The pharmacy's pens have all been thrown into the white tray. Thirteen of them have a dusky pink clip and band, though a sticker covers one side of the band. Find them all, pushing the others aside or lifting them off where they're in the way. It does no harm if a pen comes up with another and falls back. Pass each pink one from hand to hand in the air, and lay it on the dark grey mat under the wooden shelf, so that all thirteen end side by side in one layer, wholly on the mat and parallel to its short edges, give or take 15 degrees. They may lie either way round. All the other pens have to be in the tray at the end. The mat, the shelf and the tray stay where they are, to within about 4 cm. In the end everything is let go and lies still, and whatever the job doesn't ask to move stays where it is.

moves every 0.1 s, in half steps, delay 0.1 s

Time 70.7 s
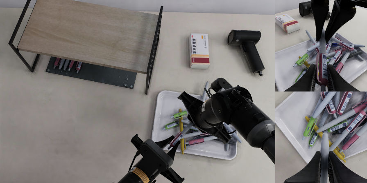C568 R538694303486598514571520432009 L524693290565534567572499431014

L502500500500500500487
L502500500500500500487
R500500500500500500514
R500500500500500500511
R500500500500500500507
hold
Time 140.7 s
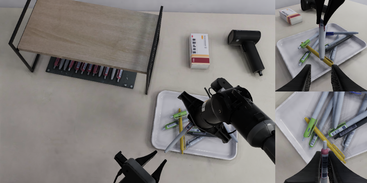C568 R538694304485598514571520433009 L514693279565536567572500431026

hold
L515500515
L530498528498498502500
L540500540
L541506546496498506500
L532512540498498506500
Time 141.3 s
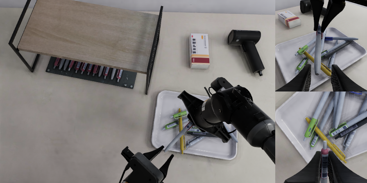C568 R538694304485598514571521433009 L518692282565535567573498431026

L526512531
L513512517
L505510510
L500510506
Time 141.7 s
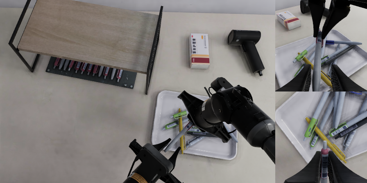C568 R538694304485598514571521433009 L523692287563537568574498432026

L498510506
L498510506
L498508504
L500506502500502502473
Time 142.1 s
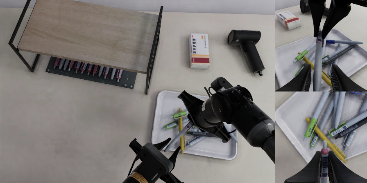C568 R538694304485598514571521433009 L523693287563537568573499432026

L500504502500502500473
L500502500500502500487
L502502498500502500491
L500502498500500500491
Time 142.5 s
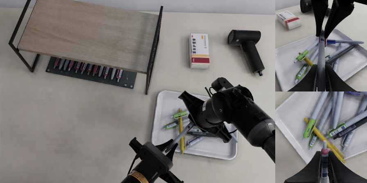C568 R538694304486598514571520432009 L523693288563537568573499432009

L500502498500500500491
R498500498500500500514
R498500498500500500511
R498500500500500500508
hold
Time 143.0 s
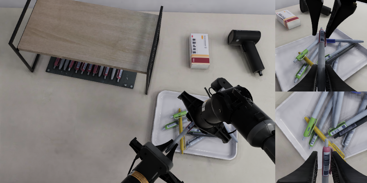C568 R538694304486598514571520432019 L523694288564538567573500431009

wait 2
R508476498 L479510487500496500491
R514450495 L461522474500494500491
R533444488512482495500 L418526468500474500491
R551454481519464489500 L384522470500456498491
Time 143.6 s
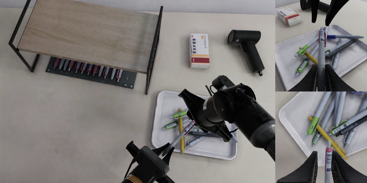C568 R538689304484598516571522433019 L519696285562538568574500432009

R567474478529446482500 L371522517500446498491
R575490478533436478500 L371524563502444498491
R577494482537432478500 L400526606504454498491
R575494486539430478500 L421532628504462498491
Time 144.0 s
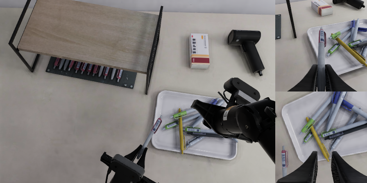C568 R547683300484595526587526459019 L501700288542538582589500455009

R573492488541430478500 L439532637502470500491
R567492486541430480500 L459530638502478498491
R565492484539430482500 L473526636504484498491
R563492485539430482500 L479530633502486498491
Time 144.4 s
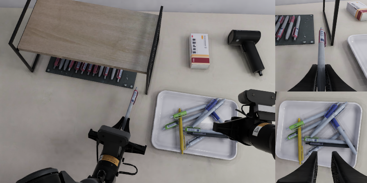C568 R560680297481589541598521500019 L489706311526538589596500472009

R561492485539432482500 L485530627500490500491
R557492483539434482500 L490532621500492500491
R545494484531442484500 L498528604
R531498482525450487500 L505524590
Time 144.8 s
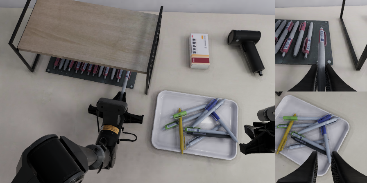C568 R571678296472581552592508538019 L486712332519536591598498480009

R513502487514468493500 L505514554
R501506490506484498500 L505508526
R495508490500494502500 L502504508
R496510492 L504502504
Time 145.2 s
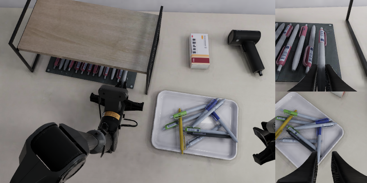C568 R575677295468577555585498552019 L487714340519537591598499480009

R496510492 L502500504
R494510492 L502498504
R494508494
R498506496
